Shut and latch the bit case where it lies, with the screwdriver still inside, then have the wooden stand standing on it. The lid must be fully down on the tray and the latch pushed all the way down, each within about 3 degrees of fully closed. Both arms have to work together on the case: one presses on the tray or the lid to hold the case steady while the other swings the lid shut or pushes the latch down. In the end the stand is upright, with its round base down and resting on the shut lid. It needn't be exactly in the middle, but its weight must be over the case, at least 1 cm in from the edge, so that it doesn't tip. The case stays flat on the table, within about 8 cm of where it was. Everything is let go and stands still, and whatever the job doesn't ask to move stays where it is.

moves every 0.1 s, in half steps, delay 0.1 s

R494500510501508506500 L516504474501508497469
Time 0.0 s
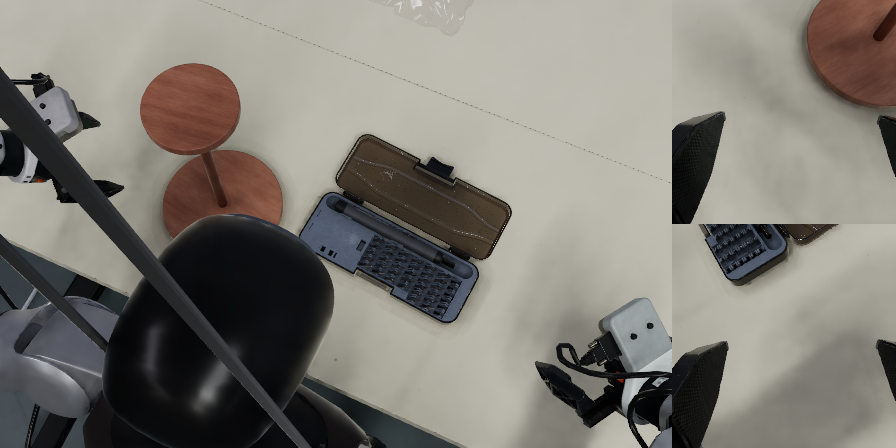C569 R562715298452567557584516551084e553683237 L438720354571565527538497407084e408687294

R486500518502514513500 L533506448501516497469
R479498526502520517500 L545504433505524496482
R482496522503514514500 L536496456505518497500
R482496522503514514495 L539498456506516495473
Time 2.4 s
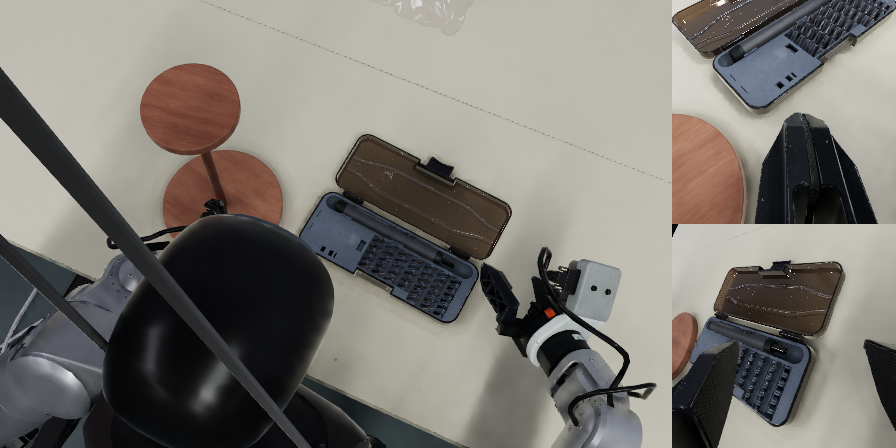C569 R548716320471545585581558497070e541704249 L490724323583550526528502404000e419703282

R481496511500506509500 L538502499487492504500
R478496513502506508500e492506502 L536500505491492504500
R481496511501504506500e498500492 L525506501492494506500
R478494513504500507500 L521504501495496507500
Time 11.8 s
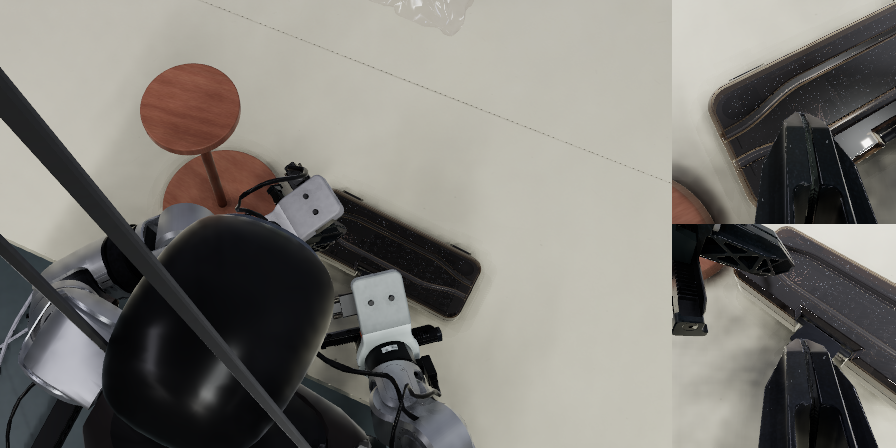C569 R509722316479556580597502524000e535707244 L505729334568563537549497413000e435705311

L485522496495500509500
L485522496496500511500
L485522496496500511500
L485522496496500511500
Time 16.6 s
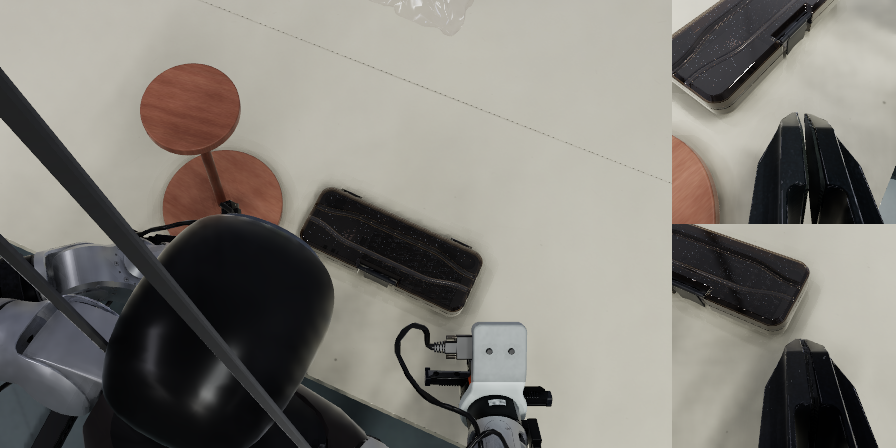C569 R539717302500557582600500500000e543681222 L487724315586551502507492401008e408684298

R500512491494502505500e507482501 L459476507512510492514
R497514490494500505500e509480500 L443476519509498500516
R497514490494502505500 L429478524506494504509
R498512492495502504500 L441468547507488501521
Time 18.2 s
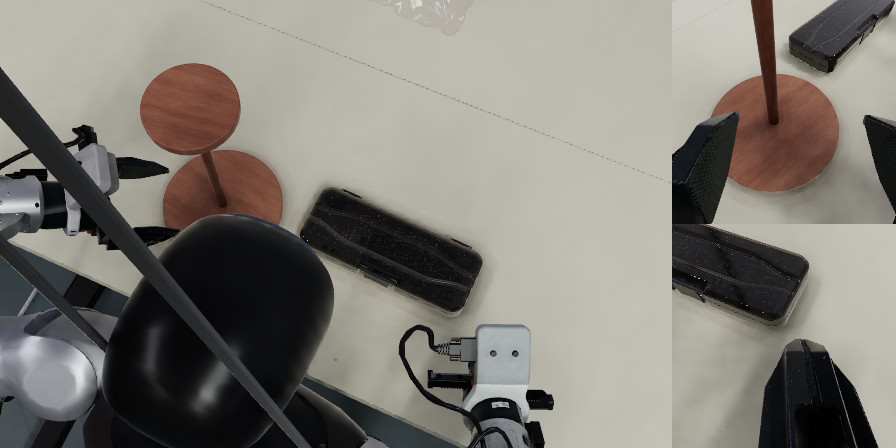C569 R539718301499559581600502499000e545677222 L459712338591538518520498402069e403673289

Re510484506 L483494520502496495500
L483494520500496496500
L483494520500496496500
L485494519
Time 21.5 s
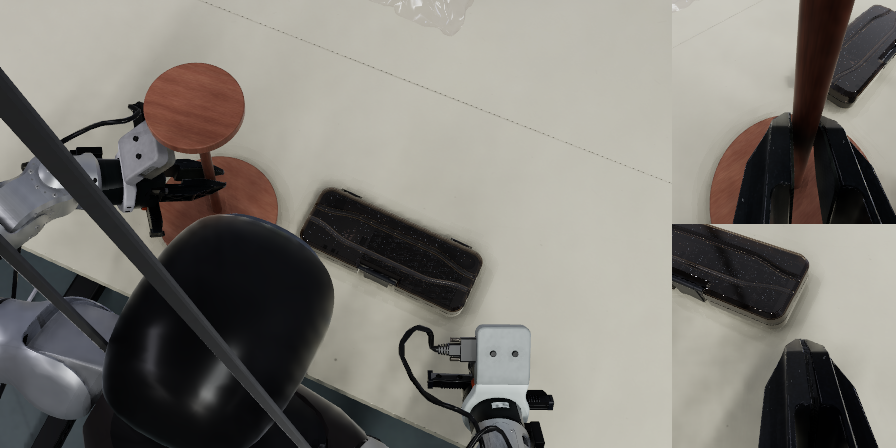C569 R539718301499559581600502499000e546675223 L473710344591538518521496402011e406675299

L515422508506500490490
L511454508507498492490
L504478507506498495490
L503486505
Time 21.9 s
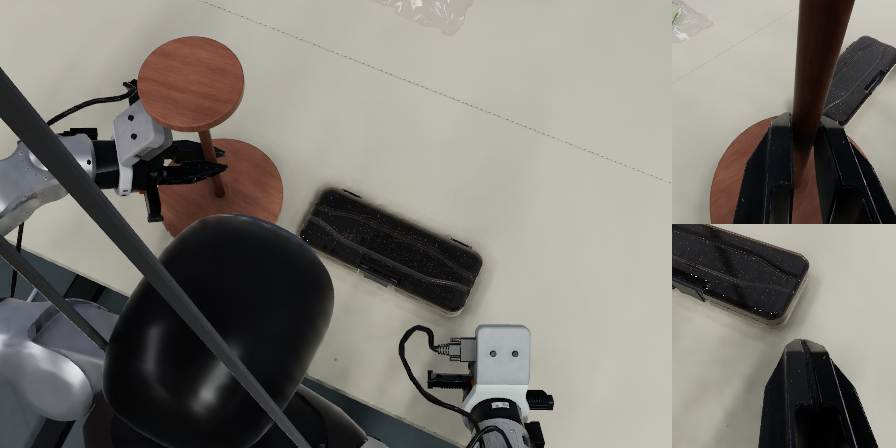C569 R539718301499559581600502499000e546675223 L474702344591536519521497402011e405671299

L501488506
L501488506
L500490504
L502492504
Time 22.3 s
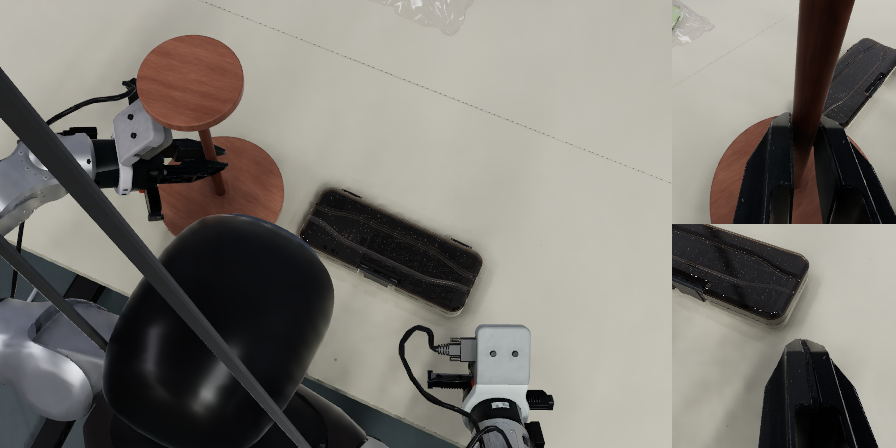C569 R539718301499559581600502499000e546675223 L475701344592535519522497402011e405671299

L501494502
hold
hold
hold
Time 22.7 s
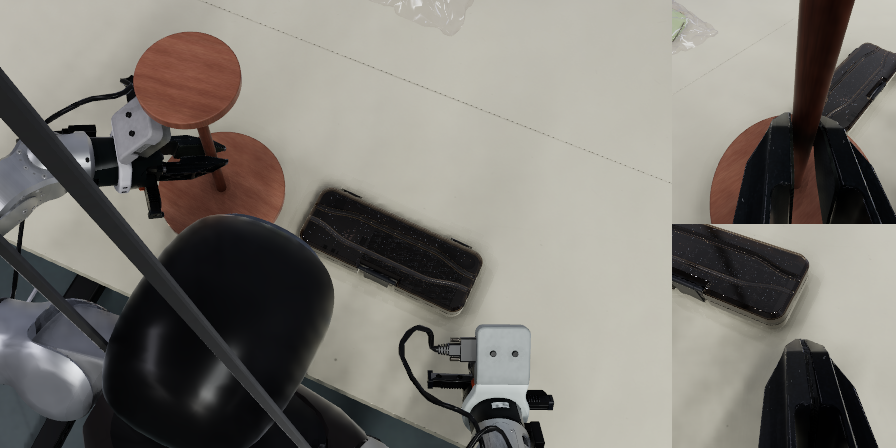C569 R539718301499559581600502499000e546675223 L475700345592534520522498402011e405671300

hold
L529502490
L557504481
L576508469
L548514476495500503490
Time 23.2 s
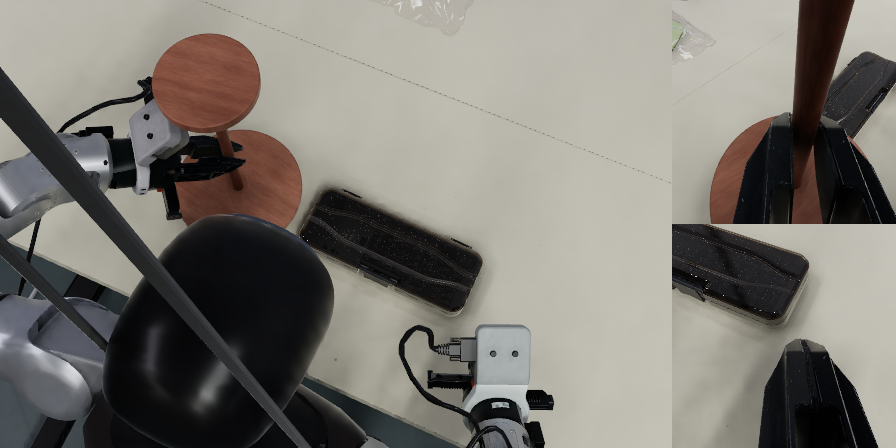C569 R539718301499559581600502499000e546675223 L483699343592532521522501402011e406670303

L548518474493500504490
L557516476495500503490
L574514468
L542528473490500507490
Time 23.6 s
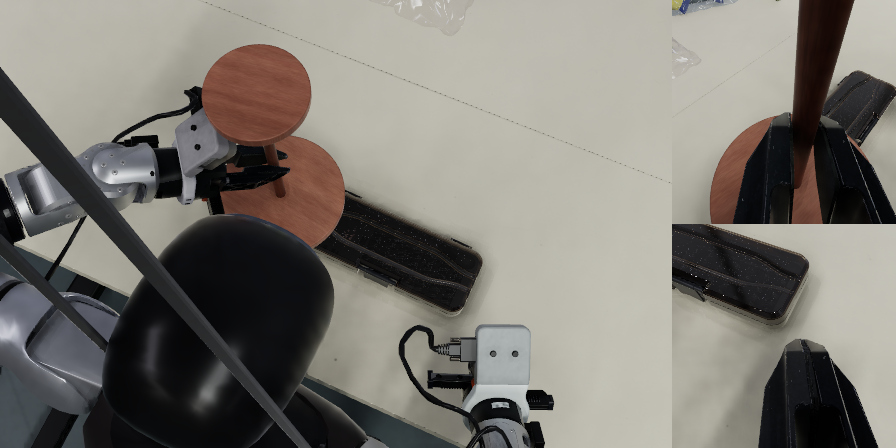C569 R539718301499559581600502499000e546675223 L495697340593529521521502402011e410672310

L540536469489500510490
L553528472494498510490
L574516466
L543526474496502511490
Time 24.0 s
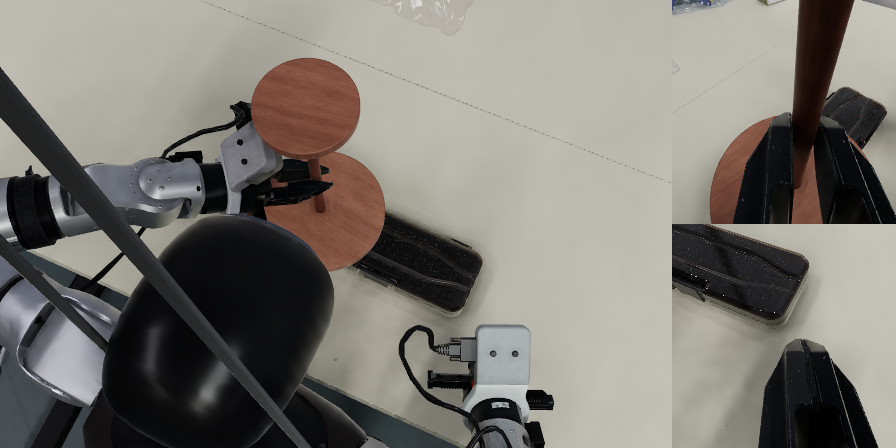C569 R539718301499559581600502499000e546675223 L506699336593530520522498402011e417681317

L541528475498502510490
L550518480501500506490
L562508476
L546516484502500508490
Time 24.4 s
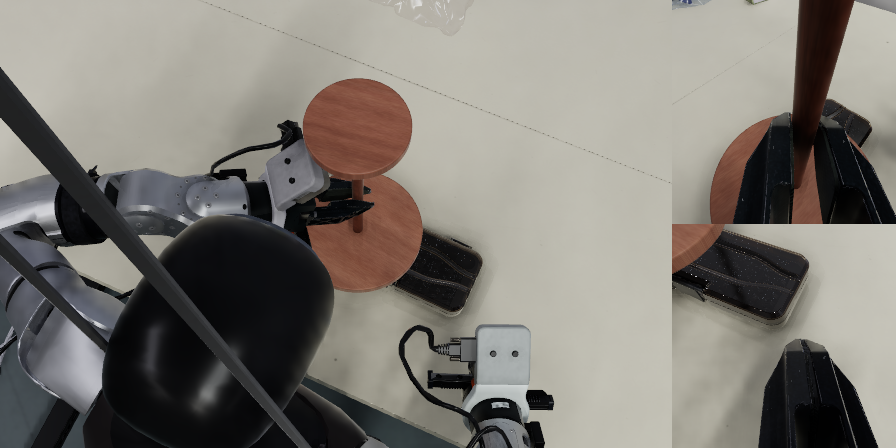C569 R539718301499559581600502499000e546675223 L515700332593532519521497402011e427688322

L533522486502500508490
L526524489
L522522491
L521516497505500502490
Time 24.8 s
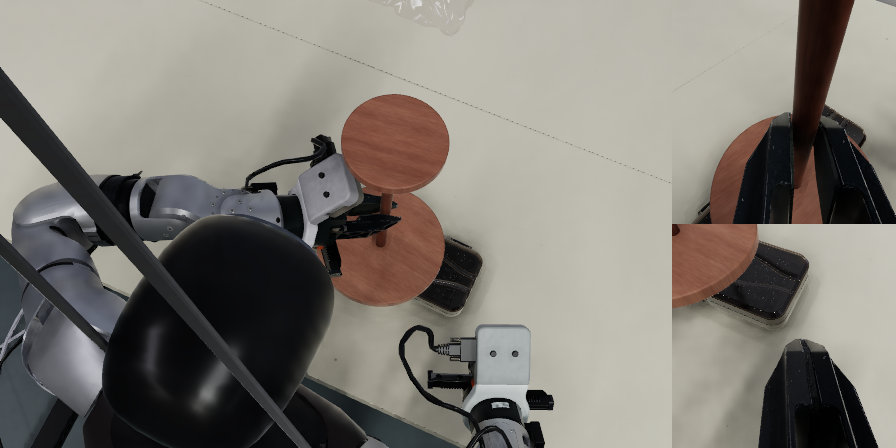C569 R539718301499559581600502499000e546675223 L520704329592535518521496402011e434692324

L516508497507502501490
L510508497506502499490
L505510497506502499490
L505510497
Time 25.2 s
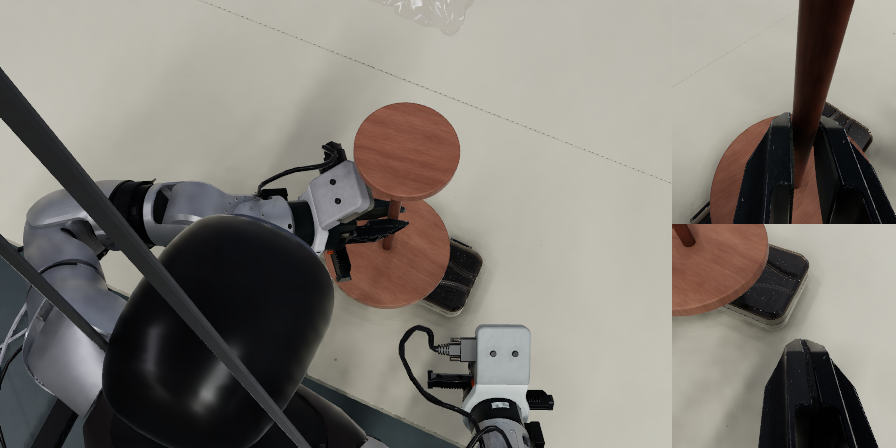C569 R539718301499559581600502499000e546675223 L522707329592535519522497402011e436693324

L505514496
L502514495
L499512494
L498512492
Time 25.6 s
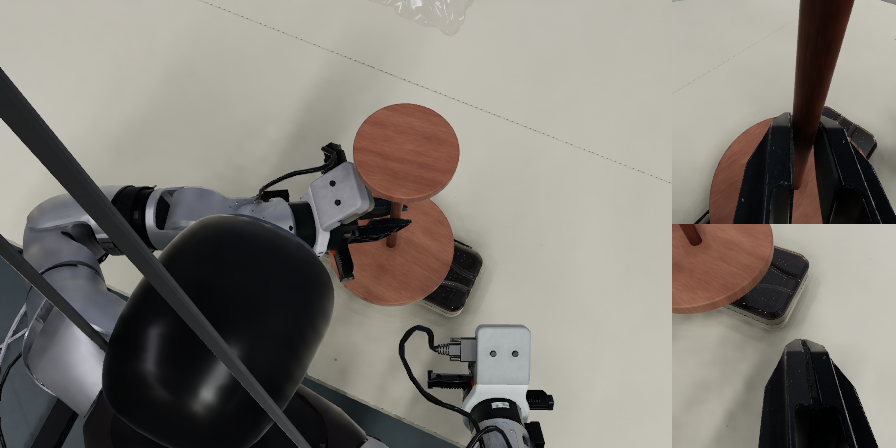C569 R539718301499559581600502499000e546675223 L522707330592533520522498402011e435694323

L498512492
L498512492
L498512492
L499512494
L499512494
L498510496
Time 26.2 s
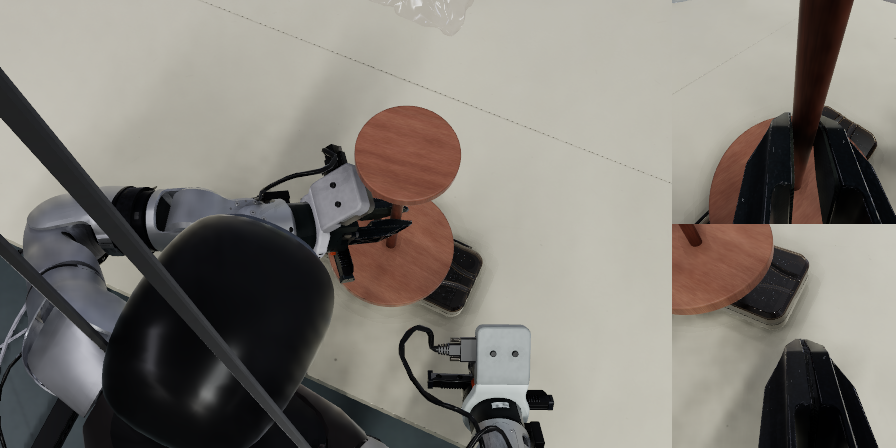C569 R539718301499559581600502499000e546675223 L522707330592532520522498402011e435694323

L498510496
L498510496498502505531
L498510496498502505531
L501500497500500500523
L503492501501500497506
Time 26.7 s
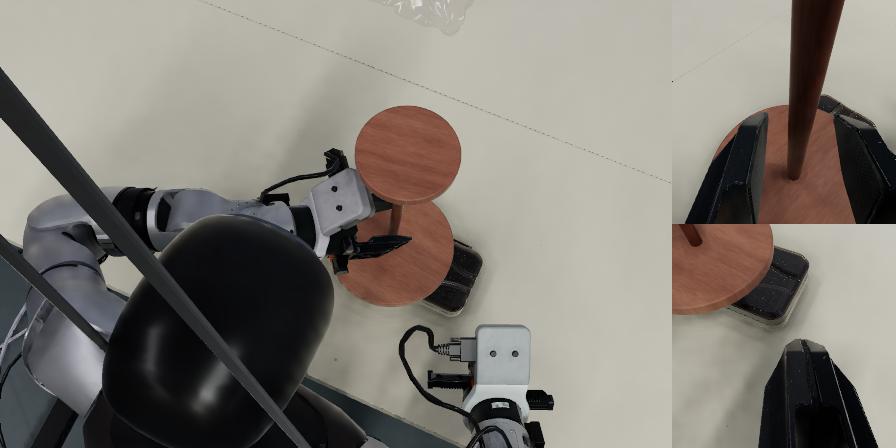C569 R539718301499559581600502499000e546675223 L522709329591536519521498402040e435694323

L503492501
L503492501
L501492502
L475492494501500497509
L453494490501500497509
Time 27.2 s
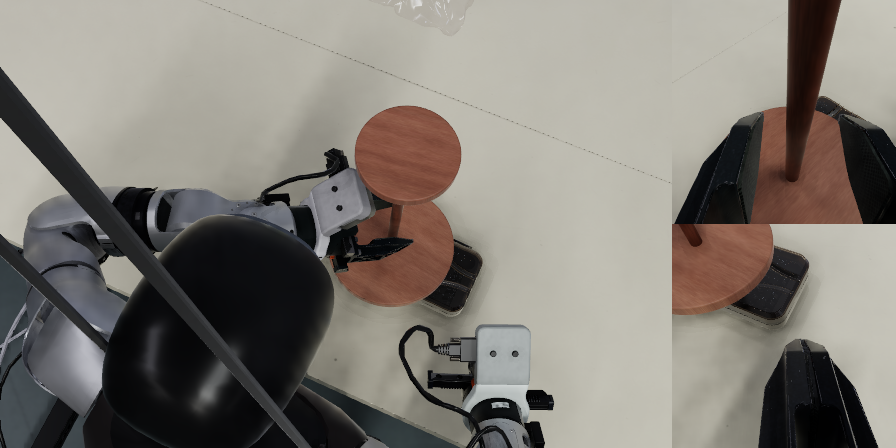C569 R539718301499559581600502499000e546675223 L521709329592535519521499402045e433694322

L446494486502500499505
L471490490
L476490492501500497510
L474496493499500498510
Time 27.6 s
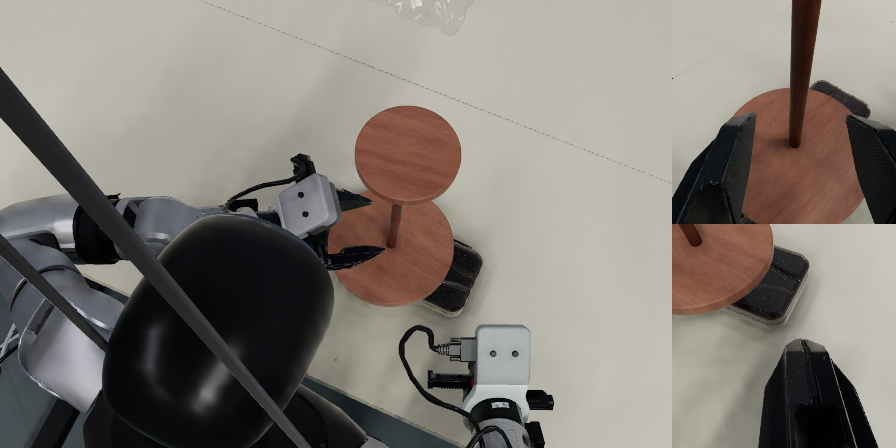C569 R539718301499559581600502499000e546675223 L513708327592534520521499402054e426691320

L471500492498500501506
L477498494
L479498494
L482500495
